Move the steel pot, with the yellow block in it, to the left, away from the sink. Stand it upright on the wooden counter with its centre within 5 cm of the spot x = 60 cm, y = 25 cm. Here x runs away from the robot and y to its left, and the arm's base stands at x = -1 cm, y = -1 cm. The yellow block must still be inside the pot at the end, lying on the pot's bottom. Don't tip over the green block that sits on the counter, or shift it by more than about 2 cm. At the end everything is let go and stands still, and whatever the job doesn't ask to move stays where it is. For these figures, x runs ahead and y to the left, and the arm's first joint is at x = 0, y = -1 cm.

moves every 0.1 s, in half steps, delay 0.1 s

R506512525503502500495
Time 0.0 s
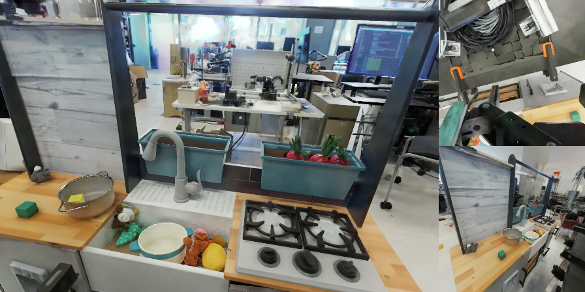C524 R409505284497599484407503537088e409397182

R511524547503502500495
R524550590506504499492
R534572625503506500495
R541590652503506500492
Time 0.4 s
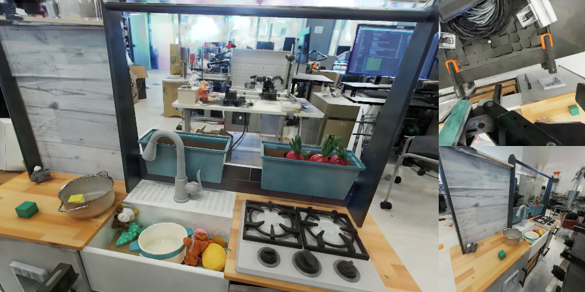C524 R410508290497599488407502538080e409395189

R546604665500506500495
R547616671500506500492
R545622673501506498495
R544628671501508498492
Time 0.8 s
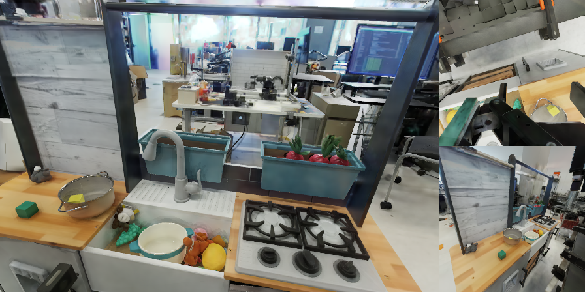C524 R415521310497600491409500541071e413393215

R544630668503508500500
R542634664504508498492
R543638660504508498495
R539642652505508497492
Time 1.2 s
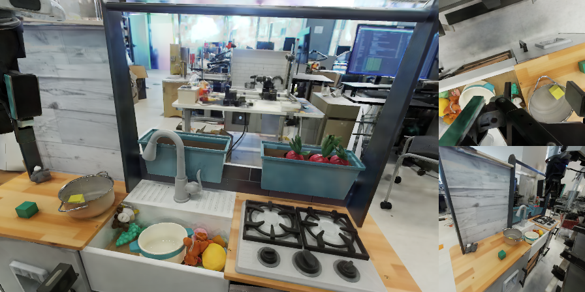C524 R421540332496600493410499543061e418401243

R536644645507510498495
R534638628507508498492
R530632615507508498495
R526618594507508498495
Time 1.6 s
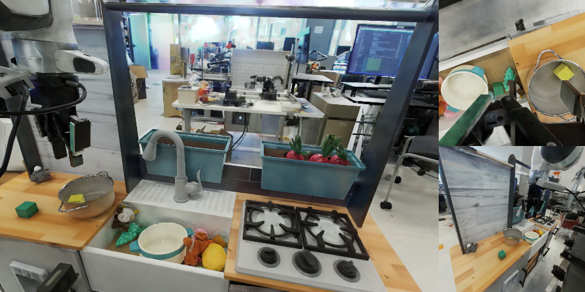C524 R425560349495600496411498546052e422415264

R521608580508508496500
R516588561506506495500
R514574547506506495500
R510550536506506495500
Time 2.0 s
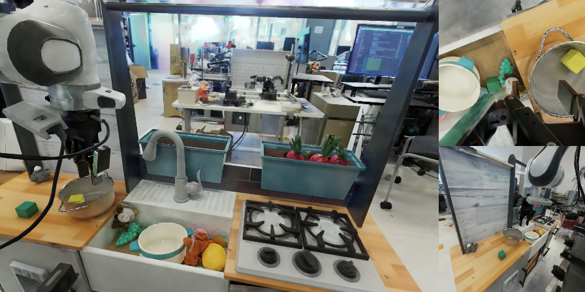C524 R427576357495600498413497549048e424428275

R509534530506506495500
R507516523505504497500
R507506521504502495500
R506500518
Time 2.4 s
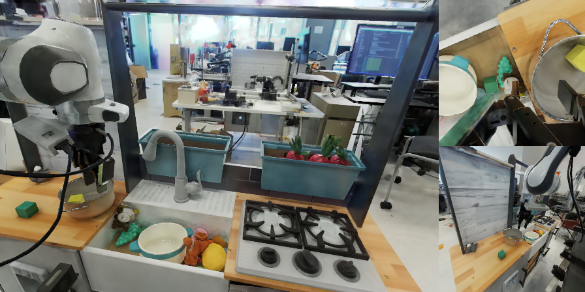C524 R427582359495600500414496550048e425433278

R506498518
R506498515
R507500513
R506500512
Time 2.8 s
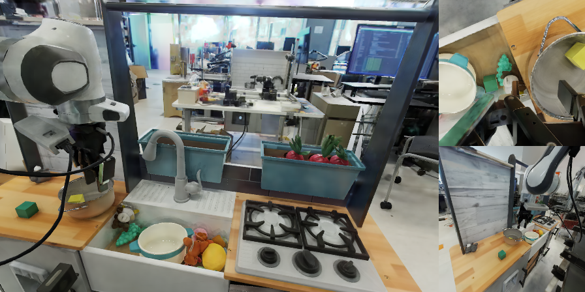C524 R428581360496600500414496550048e425433278

R504502508
R502502504
hold
hold
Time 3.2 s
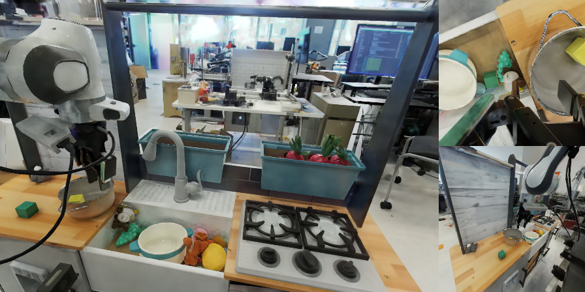C524 R428581361497600501414497551048e424434279

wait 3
R497514500
R497528500
R496548502
R496562502
R496566505
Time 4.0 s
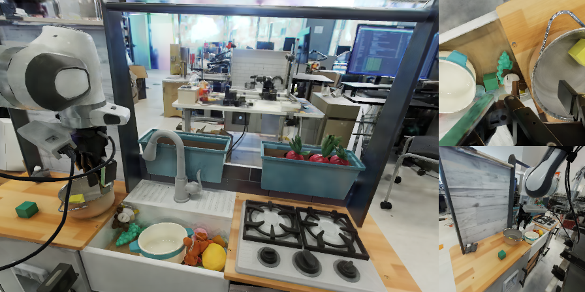C524 R428586360497600501414497551048e424437280

R498562506
R499550507
R499540507
R499526507
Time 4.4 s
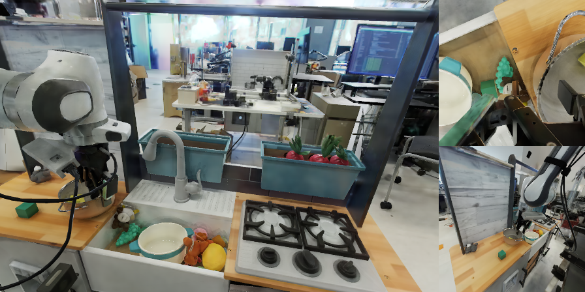C524 R427594360497600501414497551048e424443283

R501516506
R501506506
R502502504
R500500503500500500460
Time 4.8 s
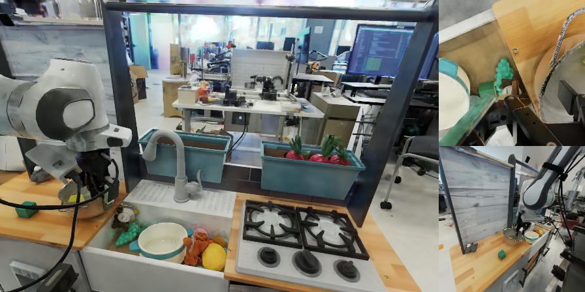C524 R427597361497600501414497551048e424445284

R500500500500500500460
R500500500500500500460
R500500500500500500465
R500500500500500500475
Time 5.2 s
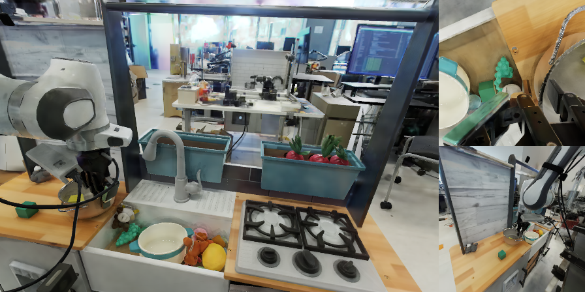C524 R427597361497600501414497551020e424445284

R500500500500500500484
R500500500500500500494
R500500500500500500495
R500500500500500500495
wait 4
R500494500
R500486500
R500470500
R500454500
R498436499
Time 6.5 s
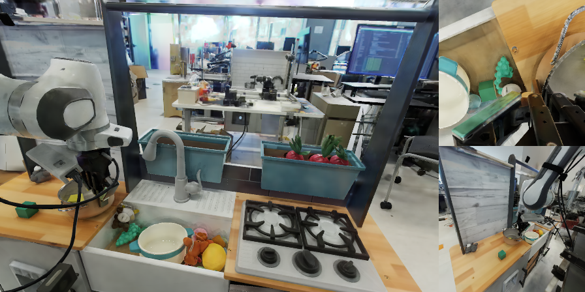C524 R428596362497600502414497551005e424444284

R499424494
R498424486
R497432478
R495448474
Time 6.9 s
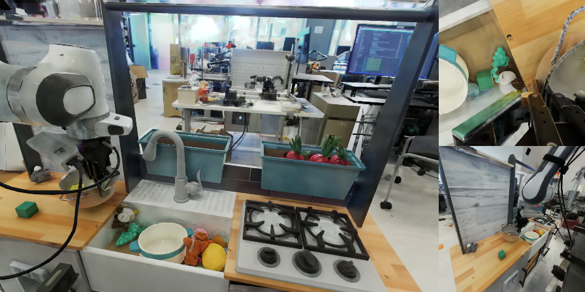C524 R428590364498600504414496550005e424442283

R497462472
R495472474
R495478474
R496478476
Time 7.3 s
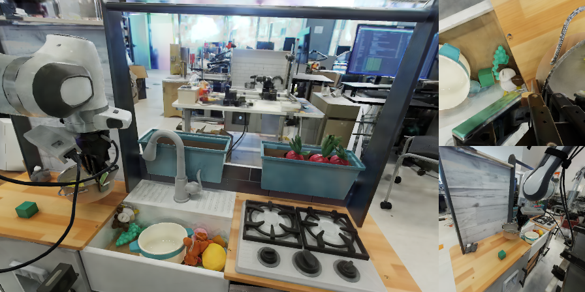C524 R428587364498600503414497550005e424439281

R496478476
R496478482
R497482488
R496488492
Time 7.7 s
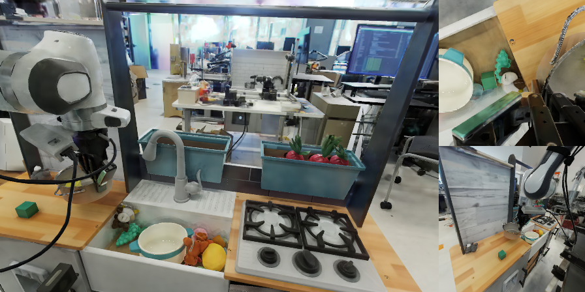C524 R428585362498600501414497550005e424437280

R498496496
hold
R499506502
R499506504
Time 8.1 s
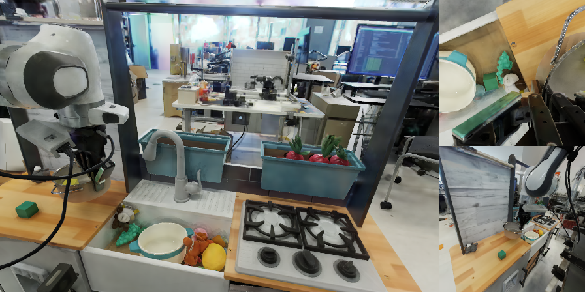C524 R428584360498600501414498550005e424435280

R498504506
R498504506
R498504506
R498504506
R501504506
R501504506
R501504506
R501504506
R501504506
R501504506
R501504506
R502504504
hold
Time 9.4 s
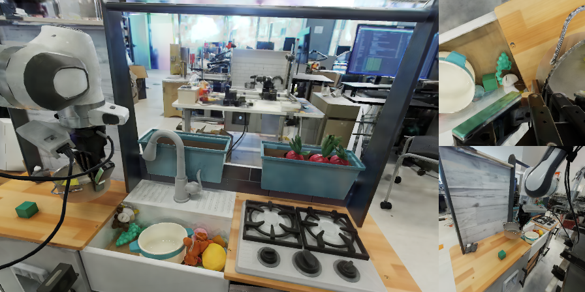C524 R427584361497600501414497551005e424436280

hold
hold
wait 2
R485498503
R472496506
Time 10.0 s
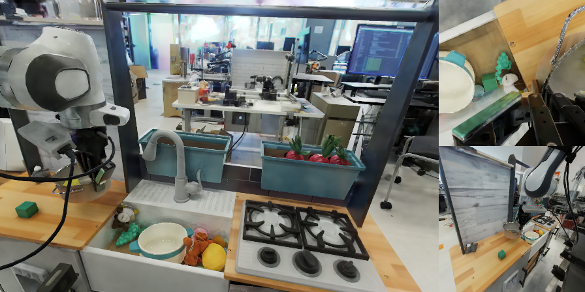C524 R427584361497600501414497551005e424436280

R449496511
R432496515
R414496519
R407498521
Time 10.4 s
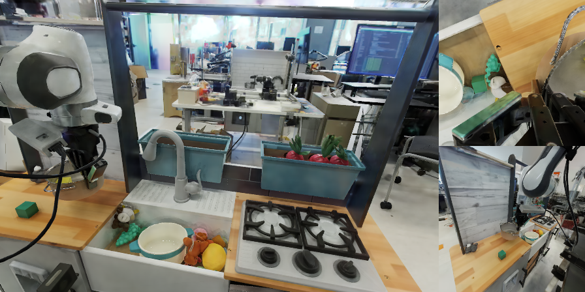C524 R420584363496600502413496550005e421436280

R426500516
R429502516
R429504516
R445504513
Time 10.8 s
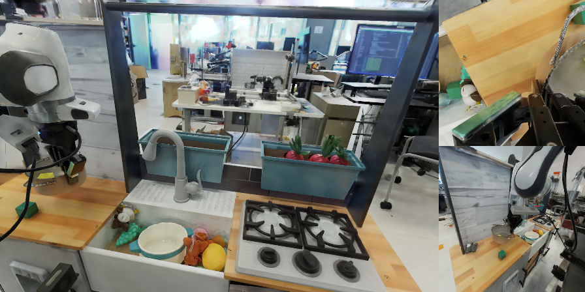C524 R407583366496600503413495549005e415437281

R436504514
R429504516
R443504514
R446520514
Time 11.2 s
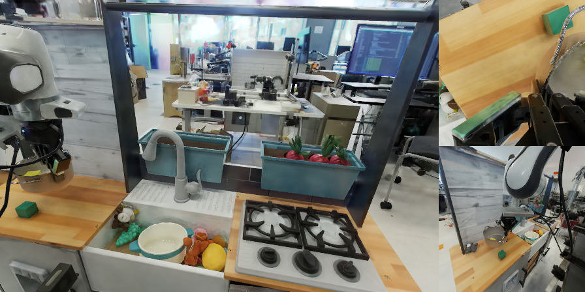C524 R395584369496600503413495550005e410440283

R456532511497504498495
R471532508497504495495
R485540506497502495495
R496540505
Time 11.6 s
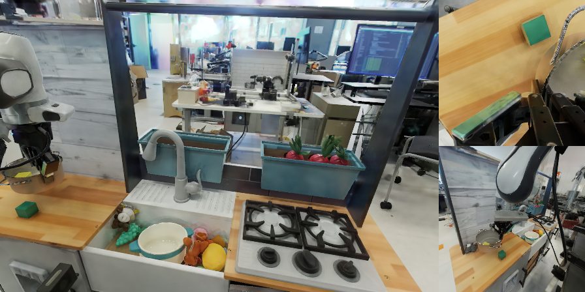C524 R388587370495600502414495550005e407443284

R502538504
R505530504
R503526505
R503522505
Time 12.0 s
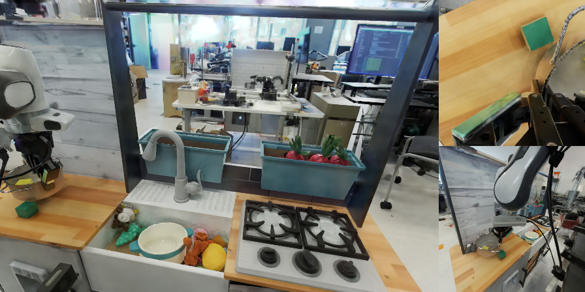C524 R388592370495600501414495550005e406447286

R503520505
R503520505
R503518505
R503518505
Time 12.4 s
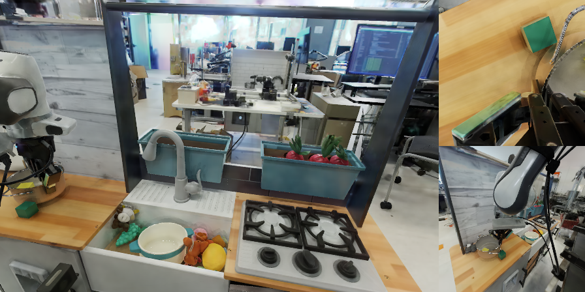C524 R388595370495600501414495550005e406450286

R503512505
R503508505
R505506504
R506506502
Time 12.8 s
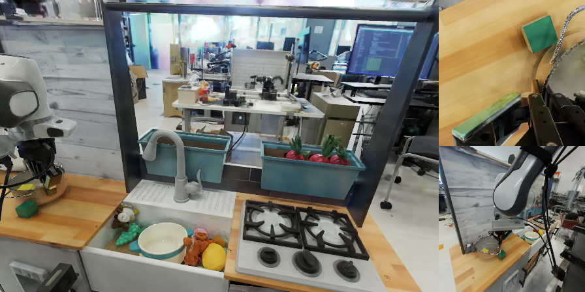C524 R388597370495600501414496550005e406451287

R504506501
R503506500
R503506500
R503506500
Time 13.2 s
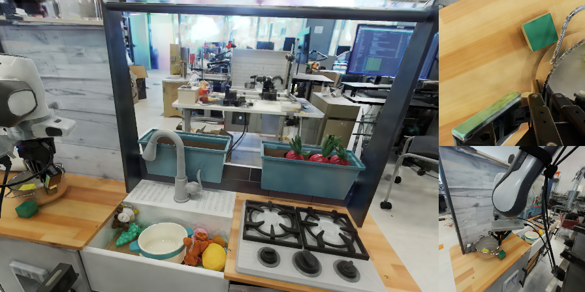C524 R388597371497600501414497550005e404451287

R503506500
R503506500
R503506500500502500523
R503506500500500500523
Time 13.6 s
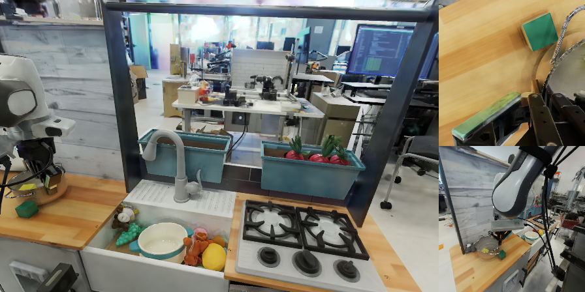C524 R388597371498600501414497551006e404452287

R503504500500500500521
R500500500500500500512
R497494500
R497490500
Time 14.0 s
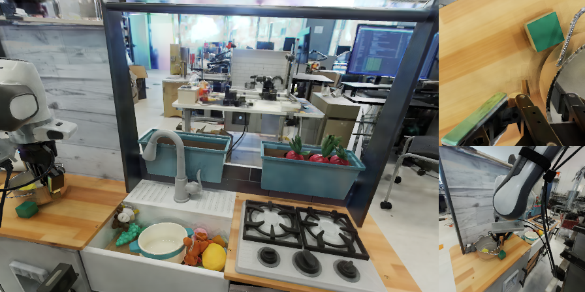C524 R389598370498600501414497551028e404453287

R497490500
R497492498
R498492496
R499494494
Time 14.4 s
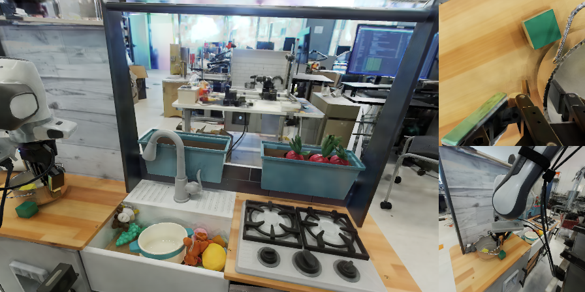C524 R388598371498600502414497551028e404453287

R499494494
R499494494
R501482493499500502516
R501470493499500502516
R500444487499500502528
R499422482497500500519
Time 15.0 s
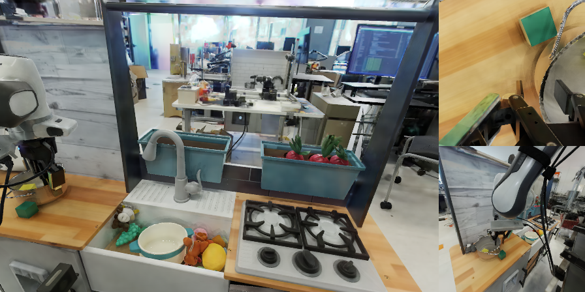C524 R388595372498600503414496551044e404450286

R499402466496500502531
R496386454494500501525
R494396437494500501529
R494408427494500501520
